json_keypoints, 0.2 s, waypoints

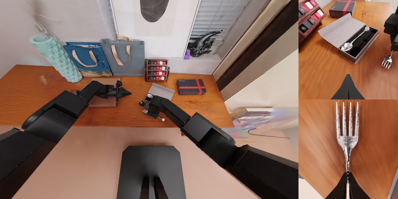R 461 -8 22, -3 1 -100, 90 -44 -3, 4. L 583 159 103, 18 -90 -40, -98 -19 -1, 0. Base. Camera 219 27 649, 50 0 -86, 0 -100 1
{"right": {"points": [464.1, -8.4, 141.7, 450.0, -2.5, 22.1, 471.5, -13.0, 21.4]}, "left": {"points": [561.9, 266.4, 151.0, 573.7, 156.8, 102.6, 593.3, 160.7, 102.7]}, "base": [0.0, 0.0, 0.000]}

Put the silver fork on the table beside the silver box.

{"right": {"points": [463.9, -9.8, 135.5, 450.9, -4.8, 15.9, 468.8, -13.6, 15.2]}, "left": {"points": [561.0, 266.9, 150.5, 573.4, 157.3, 102.3, 593.0, 161.2, 102.6]}, "base": [-0.6, 0.0, 0.000]}
